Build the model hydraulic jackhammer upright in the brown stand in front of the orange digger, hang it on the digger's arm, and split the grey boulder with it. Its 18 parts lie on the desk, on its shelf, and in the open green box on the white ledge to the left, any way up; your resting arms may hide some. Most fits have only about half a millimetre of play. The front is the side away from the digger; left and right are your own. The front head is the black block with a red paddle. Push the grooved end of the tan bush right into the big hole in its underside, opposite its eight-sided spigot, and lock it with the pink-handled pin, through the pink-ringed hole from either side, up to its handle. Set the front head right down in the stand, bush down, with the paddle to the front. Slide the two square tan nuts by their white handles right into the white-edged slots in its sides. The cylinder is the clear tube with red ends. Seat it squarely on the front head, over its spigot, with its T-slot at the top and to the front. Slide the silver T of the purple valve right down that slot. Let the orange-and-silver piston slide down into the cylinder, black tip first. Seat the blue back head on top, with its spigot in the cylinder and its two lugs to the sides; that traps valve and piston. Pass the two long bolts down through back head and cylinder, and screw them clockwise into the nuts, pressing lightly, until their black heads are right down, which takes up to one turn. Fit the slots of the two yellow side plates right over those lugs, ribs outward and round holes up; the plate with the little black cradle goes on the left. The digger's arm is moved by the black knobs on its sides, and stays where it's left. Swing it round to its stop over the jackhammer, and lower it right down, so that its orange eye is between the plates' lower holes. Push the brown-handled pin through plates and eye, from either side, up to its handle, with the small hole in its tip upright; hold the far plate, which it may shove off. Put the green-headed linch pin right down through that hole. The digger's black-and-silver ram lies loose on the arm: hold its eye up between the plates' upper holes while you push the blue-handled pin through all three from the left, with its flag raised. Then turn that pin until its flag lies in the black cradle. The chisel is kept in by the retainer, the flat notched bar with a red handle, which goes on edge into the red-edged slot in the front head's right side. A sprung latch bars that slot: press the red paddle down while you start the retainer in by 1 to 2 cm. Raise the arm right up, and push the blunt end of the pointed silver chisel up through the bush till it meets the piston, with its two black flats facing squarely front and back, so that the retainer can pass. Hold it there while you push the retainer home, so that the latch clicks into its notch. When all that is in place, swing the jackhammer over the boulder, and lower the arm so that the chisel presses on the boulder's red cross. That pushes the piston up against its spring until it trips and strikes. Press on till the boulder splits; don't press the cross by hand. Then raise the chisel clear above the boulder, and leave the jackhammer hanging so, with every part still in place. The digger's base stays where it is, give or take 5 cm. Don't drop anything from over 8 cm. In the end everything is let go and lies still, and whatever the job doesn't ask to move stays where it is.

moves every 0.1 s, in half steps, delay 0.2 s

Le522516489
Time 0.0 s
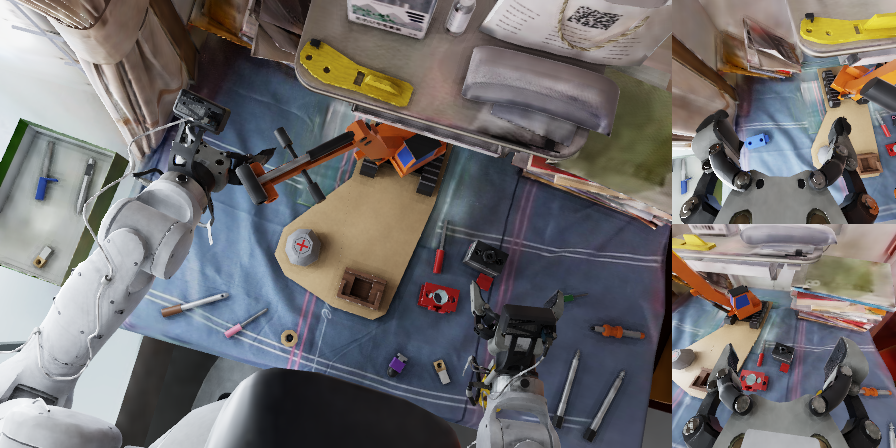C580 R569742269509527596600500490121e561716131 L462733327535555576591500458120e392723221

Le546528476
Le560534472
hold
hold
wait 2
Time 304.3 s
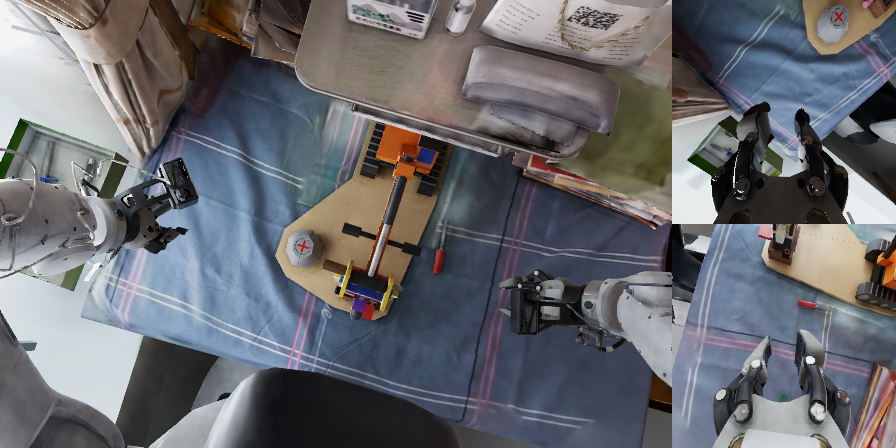C580 R572770262431572508502491600033e610658215 L434753294538590522546502411031e412618267

R550526494498494478500 L435528509498478500500
R558530496497494476500 L420534510496474503500
R542520498496496482500 L444526503496482503500e484522509
R544522495496496482500 L445528503498484502500
R552526496498494478500 L436534505498480500500
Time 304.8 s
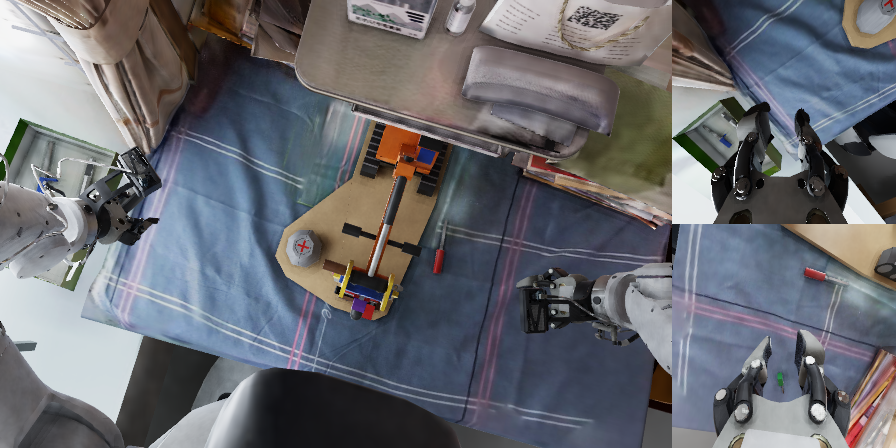C580 R582775263443582504496492600033e608657217 L420758298534589529561502421031e404624269

R560530494497492476500 L422538508498474500500
R542520496497494484500 L443528501496482503500
R542522496498496482500 L445528501496484503500
R552526494498494478500 L438534504498480500500
R558528492497492476500 L428540506498476500500
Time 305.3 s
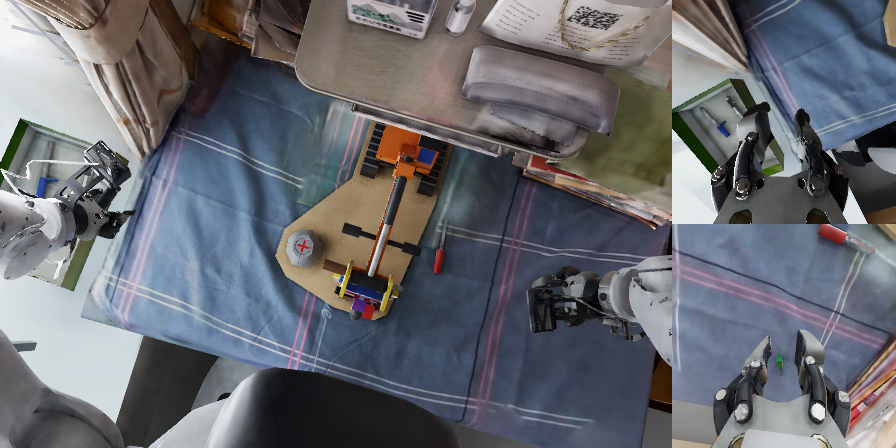C580 R591779263456590501490494599033e606657220 L407765302530589534573501432031e398631270

R544520495496496482500 L449528500496484501500
R542520496496496482505 L449528502496484503500
R552524496498494478505 L440534506498480500500
R560528494497492476500 L428540506498476500500
R544520493499494484500 L447530500496484503500
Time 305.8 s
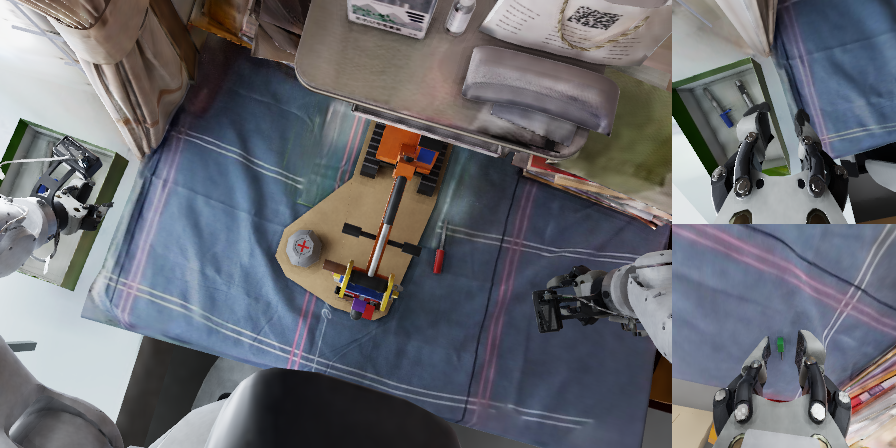C580 R601785263471596498484498599036e604658223 L394771306525588540584501446031e391638269

R523510493498498492500 L451528500496484501505
R513504493 L442534504498480500505
R511502496 L427540504498476500500
R509502496 L451530500496484501500
R509502496 L451528500496484501500
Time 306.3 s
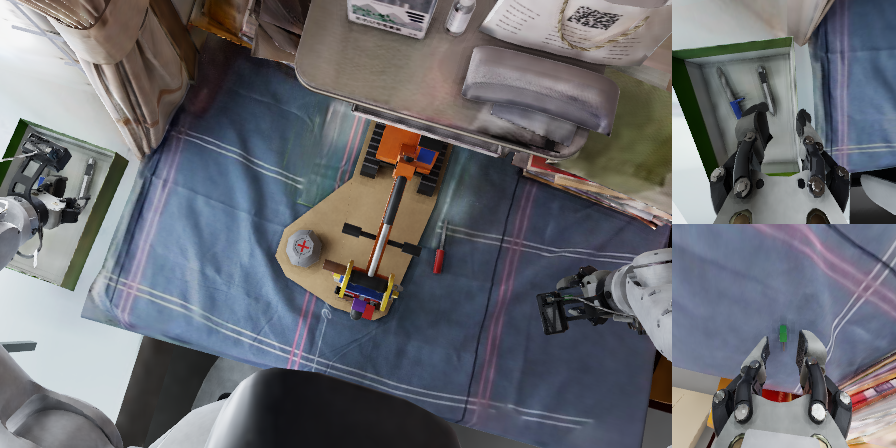C580 R606787263479598496481499598037e603660225 L380779310518588544592500462035e385646268

R509502494 L442534504498480500500
R509502494 L431538502498478500500
R509502494 L451530498496486501500
R509502494 L459526498496488501500
R509502494 L463524497496488501500
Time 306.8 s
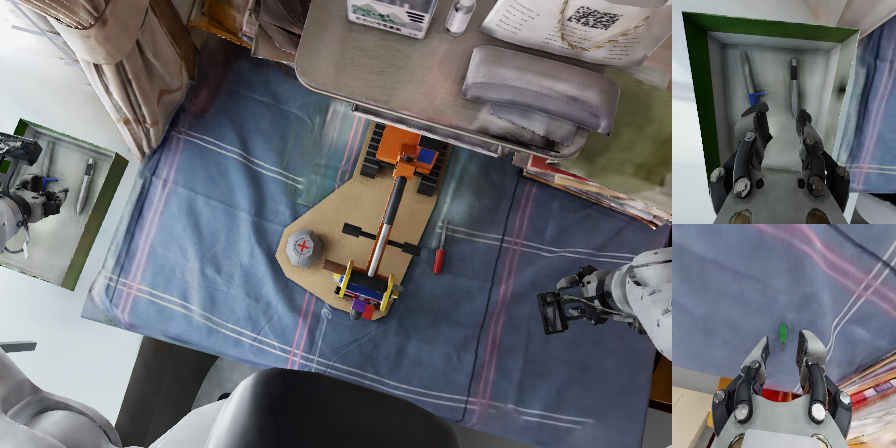C580 R607787263479598496481500598037e603660225 L367785314511588547597500478035e380655266

R507502496 L462522493496490501500
R506500499 L470520494496492501500
R504500499 L474518493496492503500
L480514490496494501500
L482512489496496501500
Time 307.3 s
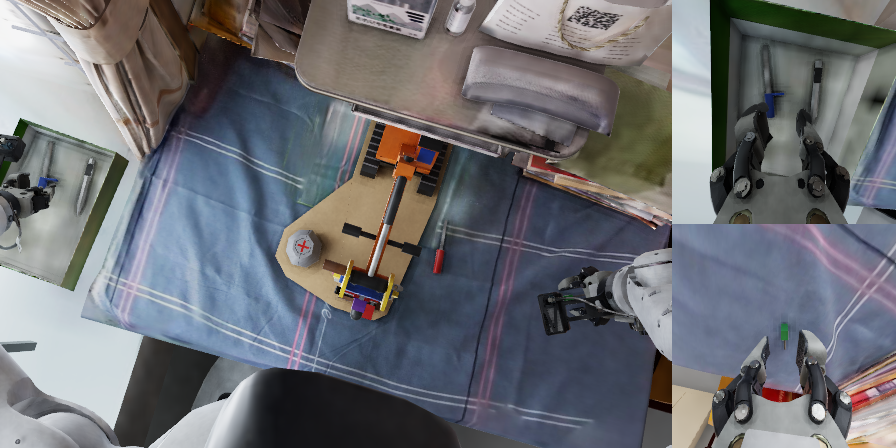C580 R607788262480598496481500598037e603660225 L360789316507588548599499487035e379661265

L482512491496496501500
L484514491496496501500
L484514491498496500500
L487510488
L491506487
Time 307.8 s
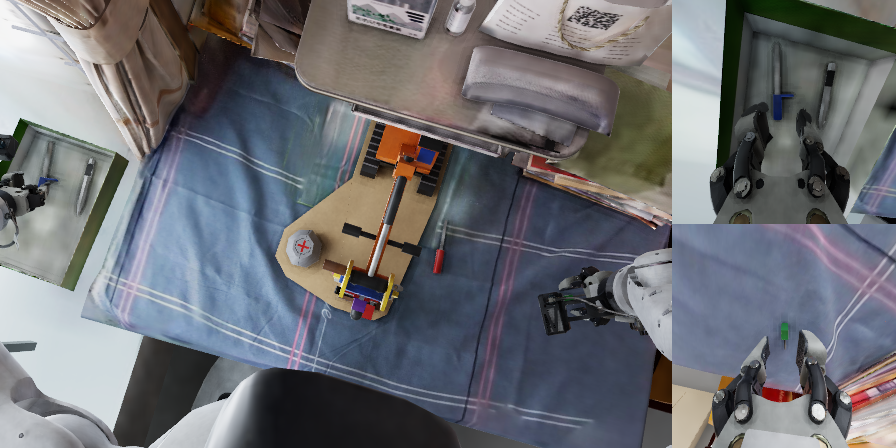C580 R608788262480598496481500598037e603660225 L356791317505588548600499492035e379664265

L496506489
L496506489
L496504489
L498504488
L498504488
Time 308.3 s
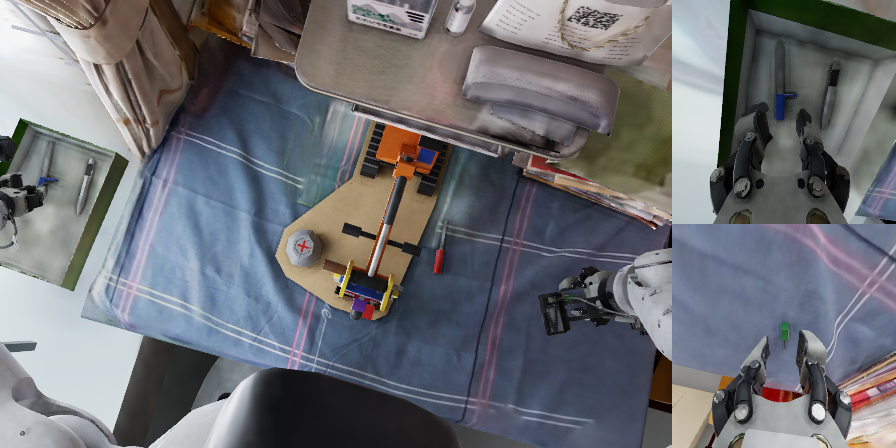C580 R608788262480598496481500598037e603660225 L355792317505587548600499492035e379666265

L498504490
L496504491
L496504491
L496504489
L498504488
L498504488
L498504488
R502512500500500500493 L495520487494502501495
R502520502500500500493 L493532487495502503495
R498522502500500500495 L491534487495504503500
R497518507 L494528489
R497514507 L494522491
R495512505 L496520491
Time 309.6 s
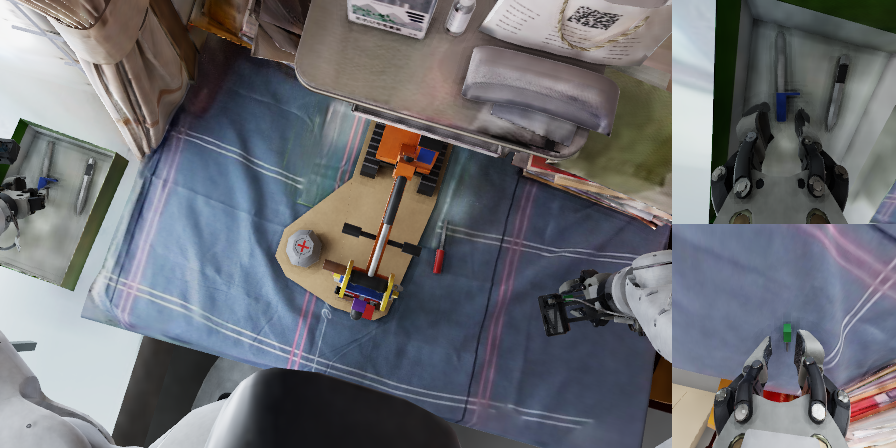C580 R609791262481598495481501598031e603663226 L354796316504588547600500491031e380670265

R495510505 L496520493
R495510505 L498520492
R495512505 L498518492
R495508505 L498514492
R495504505 L498508492
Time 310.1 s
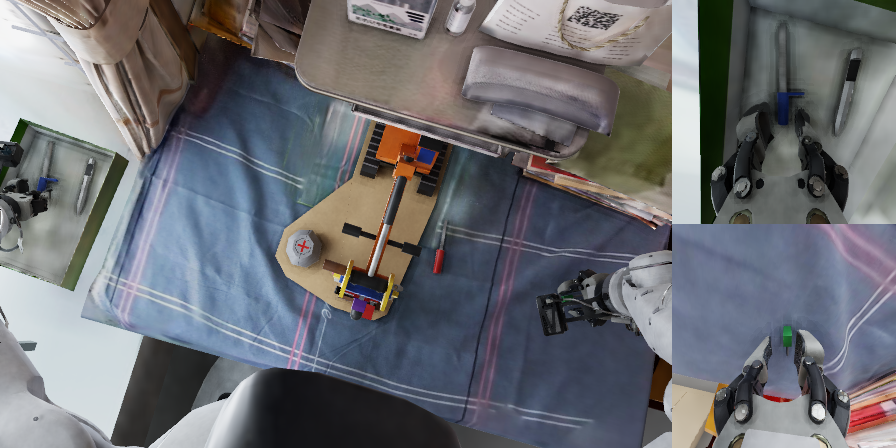C580 R609794262481598495481501598031e602666227 L354801316504589546600500491031e381674266

R495500507 L501504494
R495498507 L499504494
R495498507 L499504494
R495498505 L499504494
R495498505 L501504494
R495498505 L501504494
R495500505 L499502494
R495500505 L499502494
R497500505 L499502494
R497500505 L499502494
R497500505 L499502494
R497498505 L499502496
R496498503
hold
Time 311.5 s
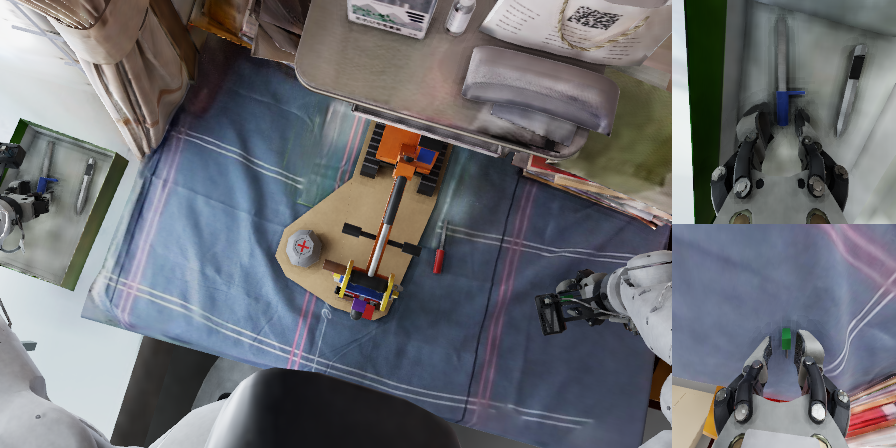C580 R609795262481598495481501598031e602667227 L354802315504589546600500491031e382676266

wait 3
R498500502500498500469 L500500498500502500469
R500500502500498500469 L500500498500502500469
R500500500500500500482 L498500500500500500481
R500502500500500500491 L498500502500500500486
R500502500500500500491 L500500502500500500486
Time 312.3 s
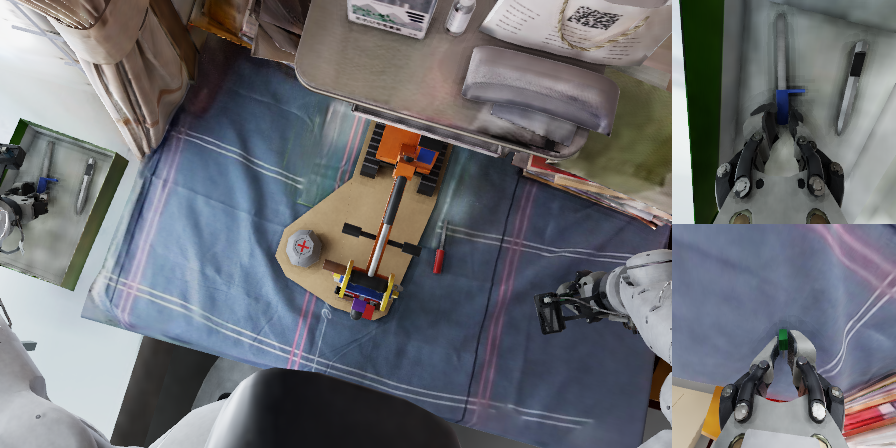C580 R608795263480598496481500598011e602666227 L354802315505589545599500490014e382676266

R500500500500500500491 L502500500500500500486
hold
hold
hold
hold
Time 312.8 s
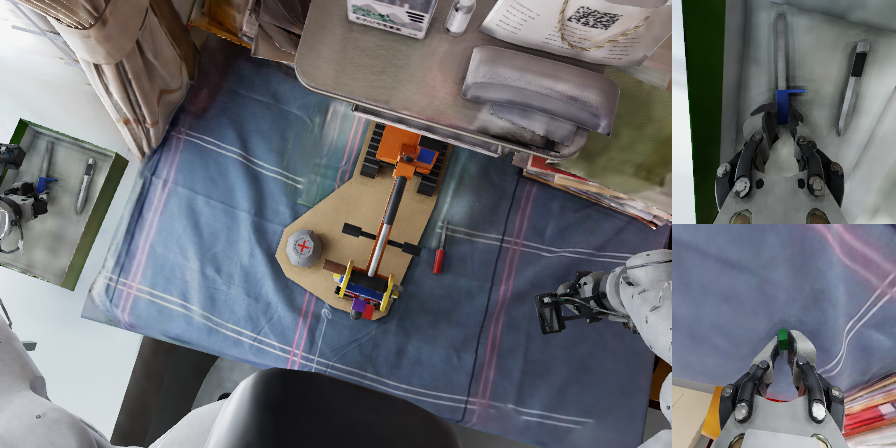C580 R608795263481598496481500598011e602666227 L354802315505589545599500490014e382674266

R496468499501500504491 L500470502
R493436497499500506491 L500442502
R479426498498504519491 L515424495499500504490
R461430498498504533491 L537422482496502509490
R456436493497506537491 L567426470490504512490
R458440492497506537491 L580432459487504515490
R458442494497506537491 L589436456487506517490
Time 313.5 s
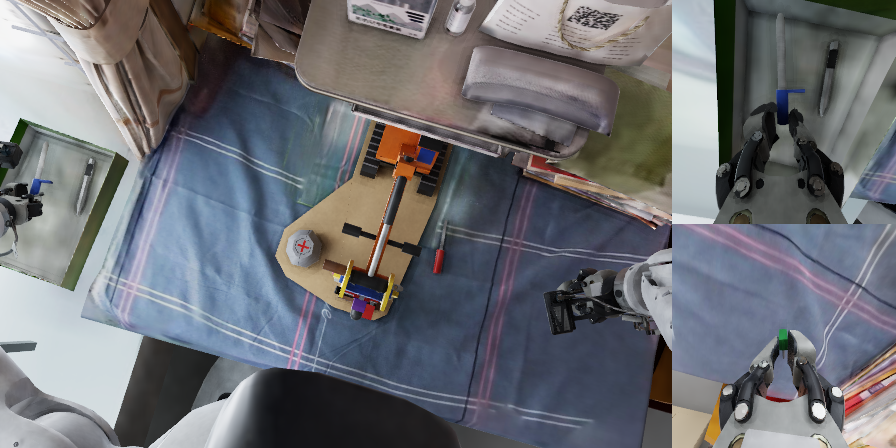C580 R601780262463593495483498598011e605658223 L358789310500591541599506488014e380657265

R458442494497506537491 L586436452486508519490
R454440495497506537491 L585438448485508517490
R450440496497506537491 L586438450485508517490e558424505
R447442499497504537491 L586436452484514513490
R443442499498504539491 L590432459485522507490
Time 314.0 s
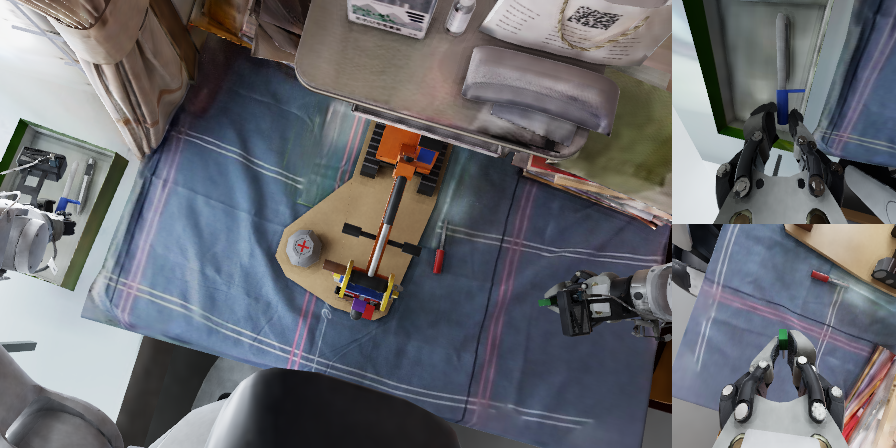C580 R588764260433574495489496599011e607657219 L378773297486595529596520481014e392635268

R433442501496506540491 L582430469488528500490
R425442501496506540491 L574430475489534496490
R427448501497504533491 L556444485491530494490
R433458501497504527491 L540456494494524493490
R436460505497504527491e509512486 L532462496494522493490
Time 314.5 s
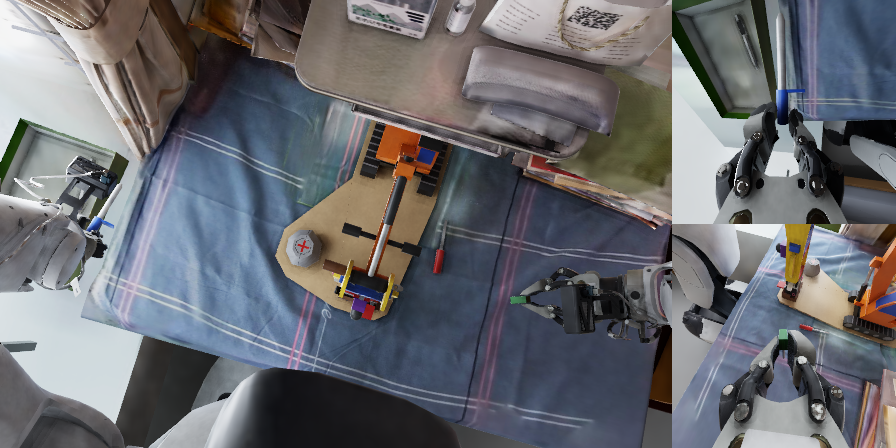C580 R572749261412547497495496600011e608658217 L398758287489597520588519457014e406618265

R460474502497502517491e511514484 L520476498497514496490
R460476502499502516491 L516476501497512496490
R447468502498502521491 L522472498496518493490
R435462503497502527491 L527466501496522491490
R457476500497502517491 L517478503497514495490
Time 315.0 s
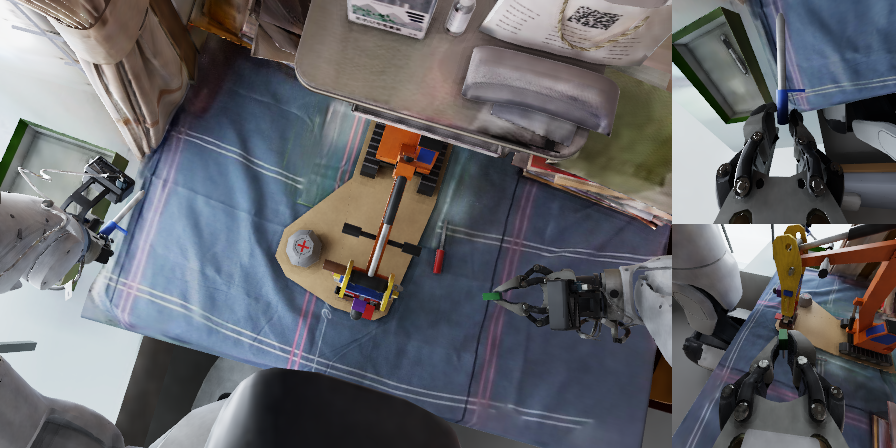C580 R559741262404530499498497600011e610660215 L405750285497599516581512442014e410610259

R455476501499502516491e506516491 L517480503499512494490
R444466505498502521491e506520491 L525476501496518491490
R434460505497502527491 L531470500496522489490
R457476500497502517491 L517478505499514494490
R457478500497502517491 L519480504499512494490
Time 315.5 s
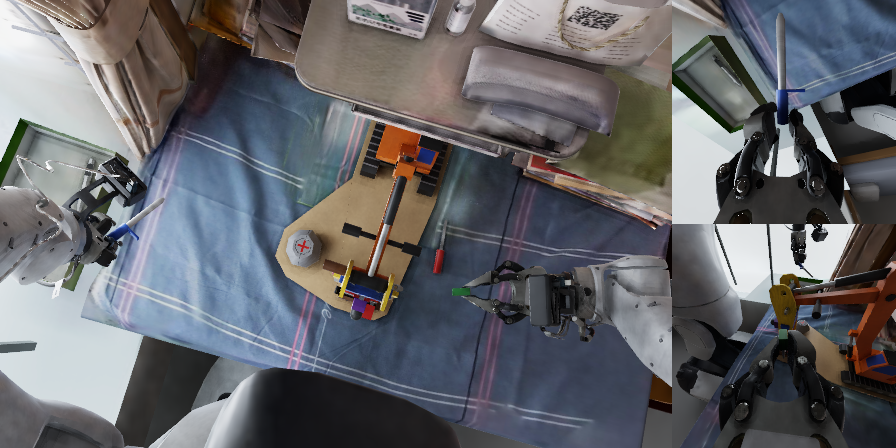C580 R545733263401511501501498600011e610663214 L412744284507599511571502429014e412606254

R446468505498504523491 L529478500496518493490
R433462501499502525491e498526502 L533476503496522491490
R455476499499500516491e503524495 L524484505497514495490
R462486502497502517491 L535482503496518491490
R454492503498502519491 L555474497493530487490
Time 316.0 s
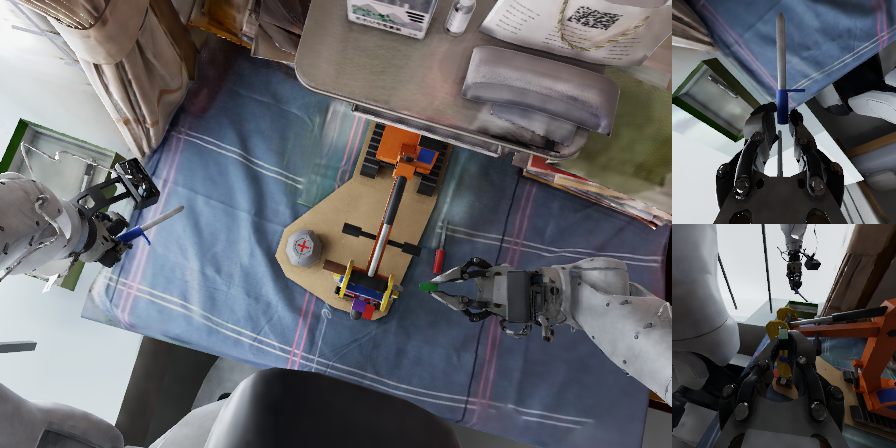C580 R532725264400494503503499600011e610667216 L418739283515599505560495420014e412603251

R465496499498500513491 L567474501493534483490
R487500496e503520493 L572478502493534483490
Re507516484 L576486501491532484490e512508518
L577494499491532486490e516512527
L551498500494522491490
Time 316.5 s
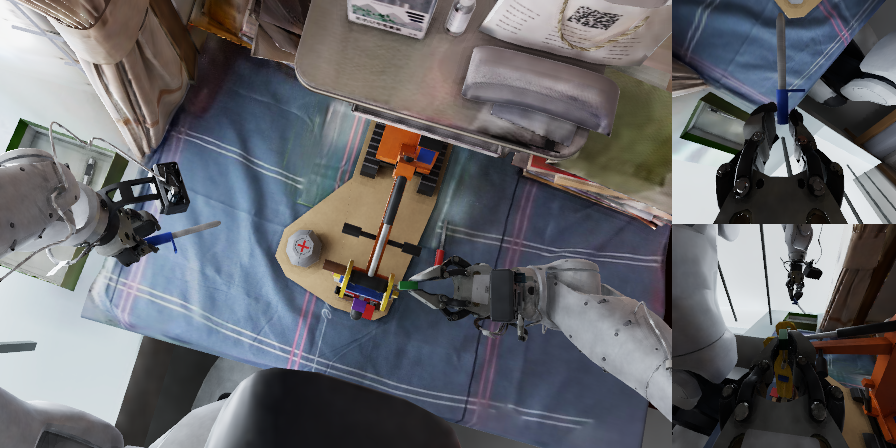C580 R526723264401485504504501600011e609672217 L432734281527596492536482408014e412603250

L553498498494522489490
L564500495491526487490
Re504512489 L555500499494520489490
Re505514487 L557500499494522489490
L567498497491526487490
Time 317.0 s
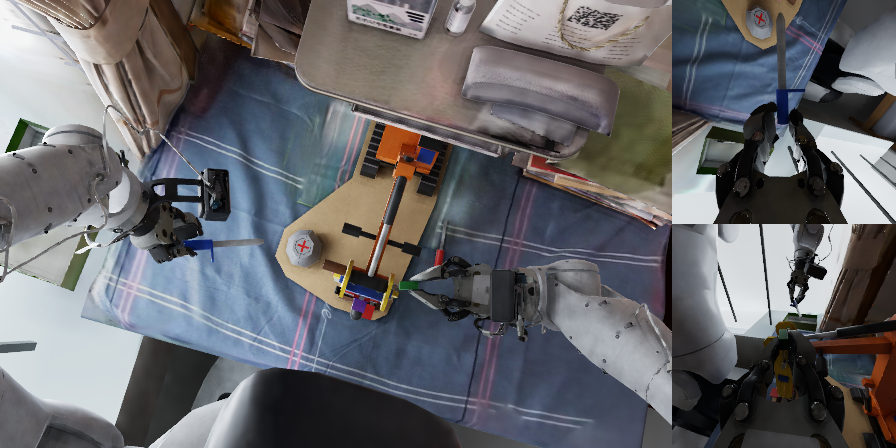C580 R526724264401485504504501600011e609673216 L447733279533592479513473405014e415606256

L556500497494520489490
L553500498494520491490
L554500495492522489490
L556500497494522489490
L533500500497512495490
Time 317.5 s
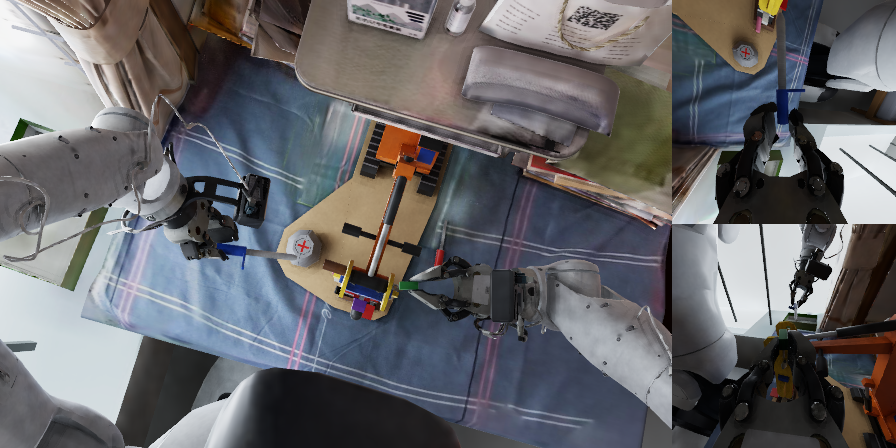C580 R526724264401484505505501600011e610675214 L460733278535587466492467406014e417611262

L529498500497510495490
Re502510491 L529498500497510495490
Re504512489 L530500498497510495490
L524500499497510495490
L520500500497508495490
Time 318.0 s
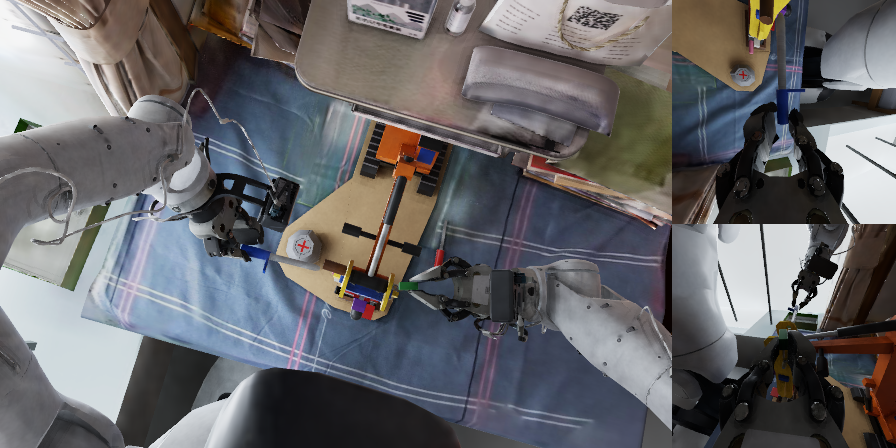C580 R526724264401485504504501600011e610675213 L468732277535584459480464409014e420615267

L518500500499506496490
L518500500499506496490
L518498500497506496490
L516498499497504496490
L510500500
